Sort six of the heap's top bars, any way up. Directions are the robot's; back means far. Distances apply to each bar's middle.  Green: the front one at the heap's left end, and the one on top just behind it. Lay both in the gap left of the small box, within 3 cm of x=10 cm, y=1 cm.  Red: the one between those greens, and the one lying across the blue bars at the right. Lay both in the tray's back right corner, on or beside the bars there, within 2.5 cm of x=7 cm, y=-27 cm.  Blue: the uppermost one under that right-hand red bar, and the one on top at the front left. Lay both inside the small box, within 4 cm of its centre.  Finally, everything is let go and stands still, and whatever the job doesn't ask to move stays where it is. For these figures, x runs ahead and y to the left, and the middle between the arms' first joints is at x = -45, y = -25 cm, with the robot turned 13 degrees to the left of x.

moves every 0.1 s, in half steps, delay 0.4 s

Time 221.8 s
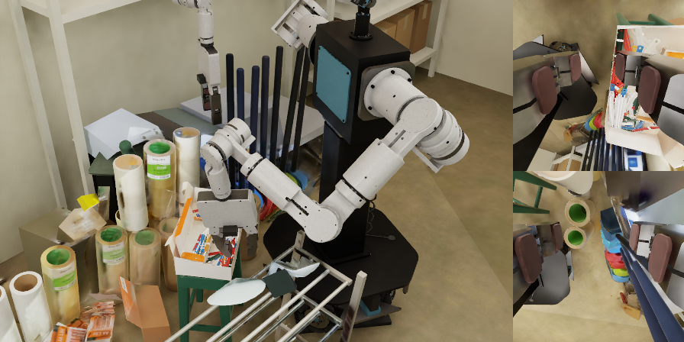C535 R461777745502600501468499595101e490645815 L492813590514596526401511513058e545741536

hold
L500500500500500500505
hold
hold
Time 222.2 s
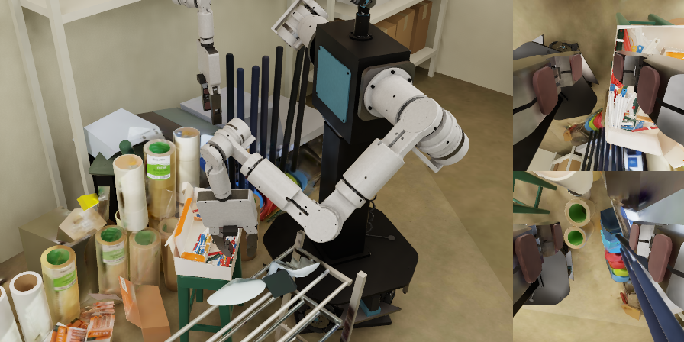C535 R461777745502600501468499595101e490645815 L492813590514596526401511513057e545741536

L500500500500500500508
hold
hold
L500500500500500500505
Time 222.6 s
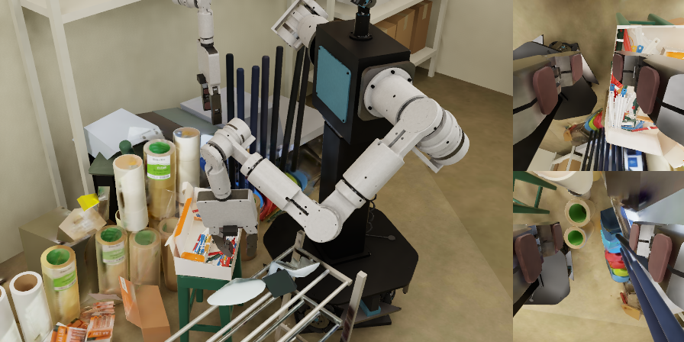C535 R461777745502600501468499595101e490645815 L491813590514596526401511513059e545741536

hold
hold
hold
L500500500500500500508
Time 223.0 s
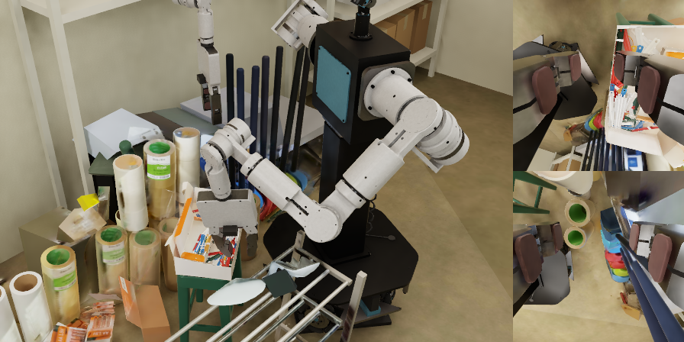C535 R461777745502600501468499595101e490645815 L491813590514596526401511513061e545741536

hold
hold
L500502500500500500507
hold
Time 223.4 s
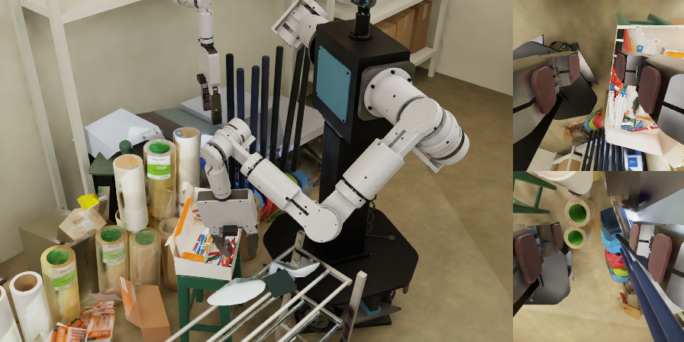C535 R461777745502600501468499595101e490645815 L491813590514596526401511513062e545741536

hold
hold
L501500498500500500506
hold
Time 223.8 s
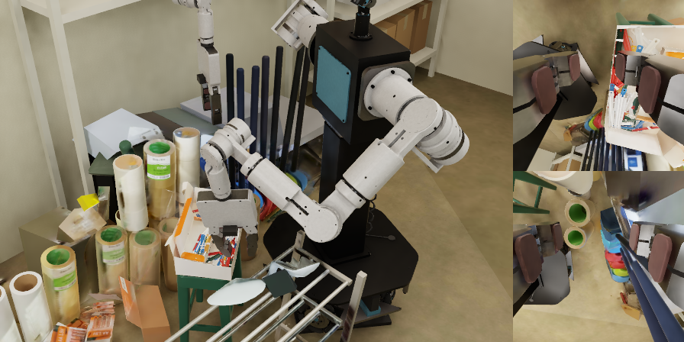C535 R461777745502600501468499595101e490645815 L491813590514596526401511513059e545741536

hold
L499500502500500500508
hold
hold
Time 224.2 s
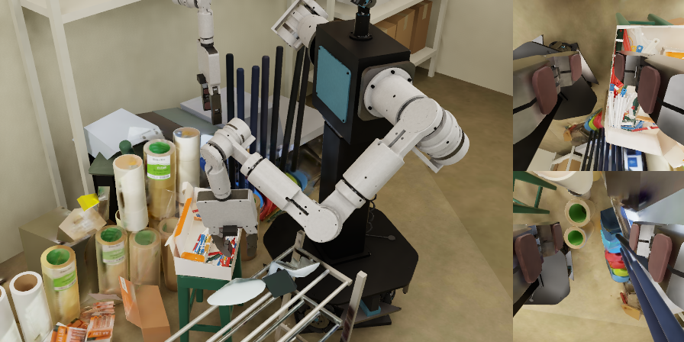C535 R461777745502600501468499595101e490645815 L491813590514596526401511513057e545741536

L501500498500500500505
L501512520503500499500
L501524543507500498500
L504532559509500499500
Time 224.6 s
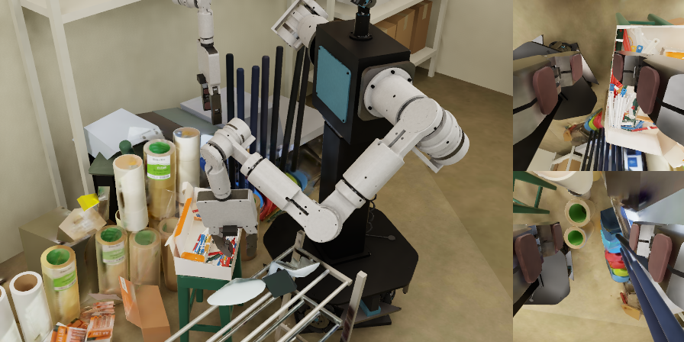C535 R461777745502600501468499595101e490645815 L491813590514596526401511513058e545741536

L505536562509500499508
L505540555507500498500
L506542549505500498500
L505538534503500499507
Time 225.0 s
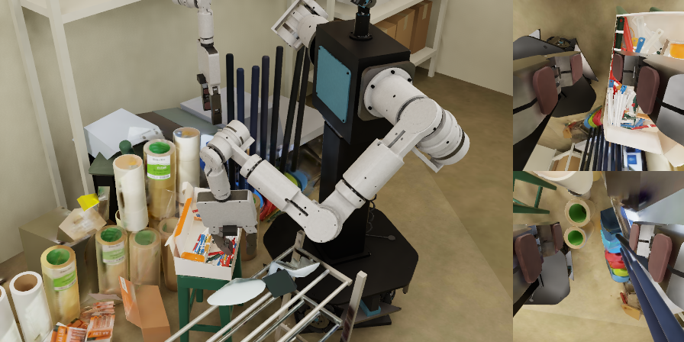C535 R461777745502600501468499595101e490645815 L491815595514595529401511513059e546743538

L504534518
L504520508
L503506503
L500500500500500500505
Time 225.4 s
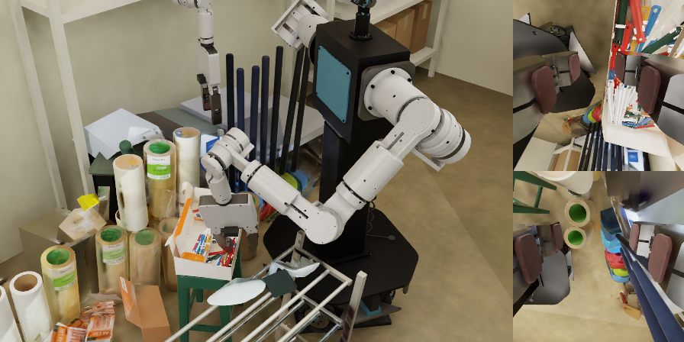C535 R461777745502600501468499595101e490645815 L492823606515593533401511513063e547748542

hold
hold
L500500500500500500508
hold
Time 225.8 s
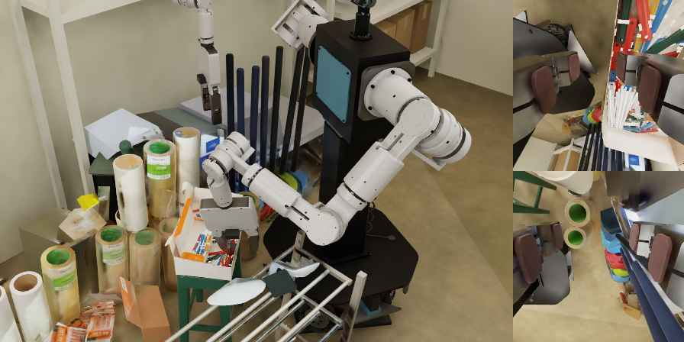C535 R461777745502600501468499595101e490645815 L492827608515593533402512513061e548750543

hold
L499500502500500500505
hold
hold
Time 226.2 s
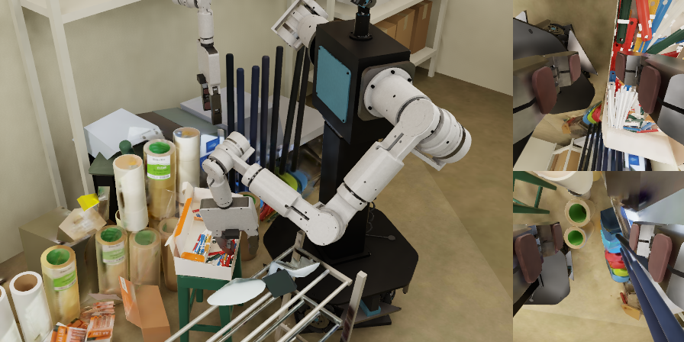C535 R461777745502600501468499595101e490645815 L492827608515593533402512513059e548750544

hold
L500500500500500500508
hold
hold
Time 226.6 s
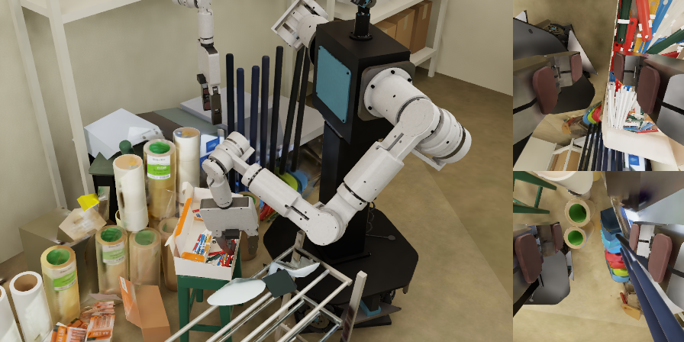C535 R461777745502600501468499595101e490645815 L492827608515593533402512513056e548750544

L500500500500500500507
hold
hold
hold
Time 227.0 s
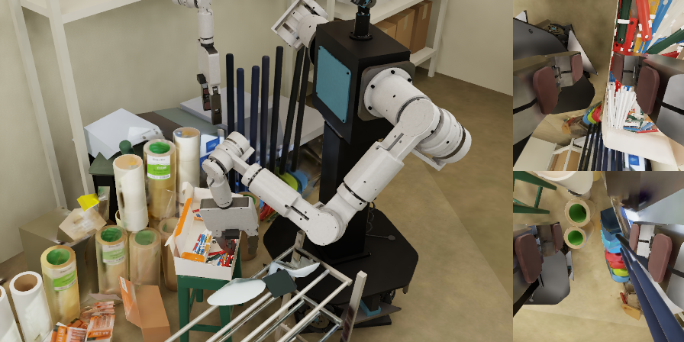C535 R461777745502600501468499595101e490645815 L492827608515593533402512513058e548750544

L500500500500500500505
hold
hold
L502500501500500500508
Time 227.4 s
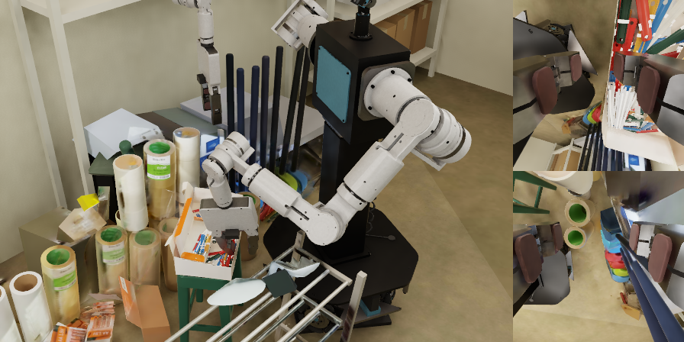C535 R461777745502600501468499595101e490645815 L492827608515593533402512513061e548750544

hold
hold
L500500500500500500506
hold
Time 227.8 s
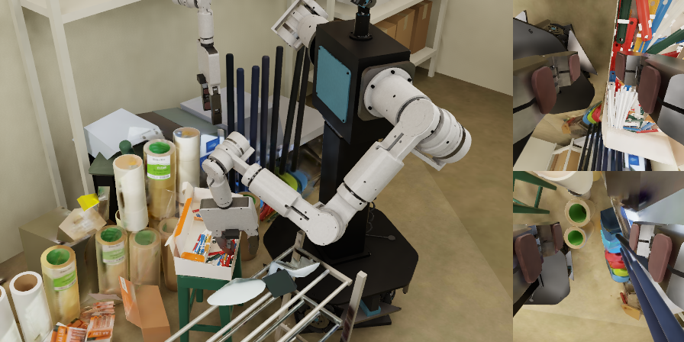C535 R461777745502600501468499595101e490645815 L492827608515593533402512513062e548750544

hold
hold
L498500499500500500508
hold
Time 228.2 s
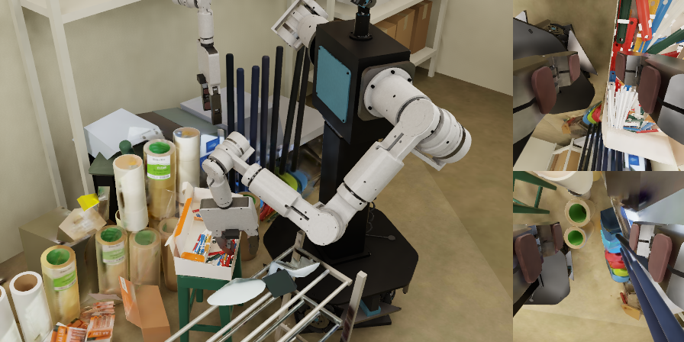C535 R461777745502600501468499595101e490645815 L492827608515593533402512513060e548750544

hold
L502500501500500500507
hold
hold
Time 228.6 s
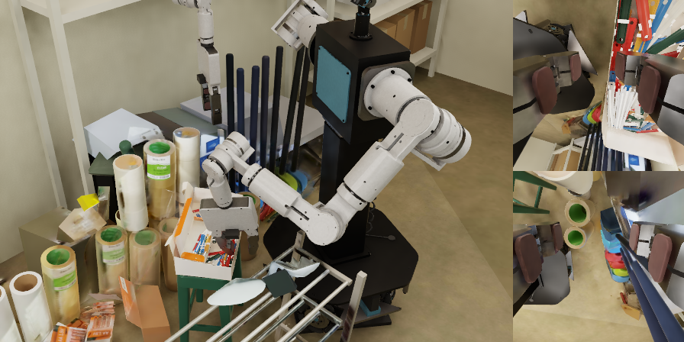C535 R461777745502600501468499595101e490645815 L492827608515593533402512513058e548750544

hold
L500500500500500500505
hold
hold
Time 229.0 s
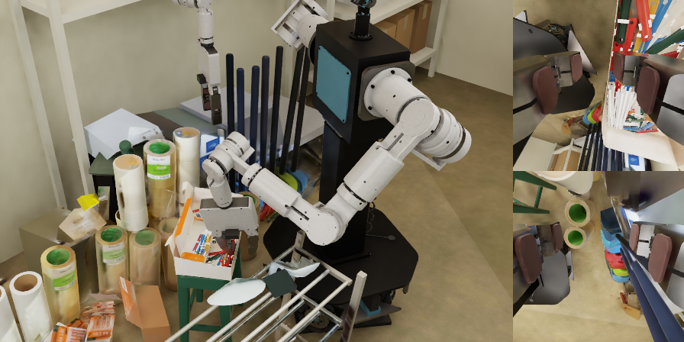C535 R461777745502600501468499595101e490645815 L492827608515593533402512513057e548750544

L500500500500500500508
hold
hold
L500500500500500500505
